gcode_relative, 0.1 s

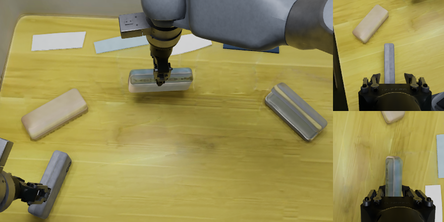R 577 -81 106, 2 7 -100, 99 -11 1, 38. L 369 237 139, 24 -14 -96, -54 -84 -1, 60. Camera 96 21 1005, 39 -10 -91, -25 -97 0

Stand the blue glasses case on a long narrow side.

T1 G91 G1 X-0.2 Y6.2 Z-5.2 A-2.5 B0.0 C1.0 S0.0
T2 G91 G1 X-3.2 Y3.8 Z-1.8 A0.2 B0.1 C-0.3 S69.7
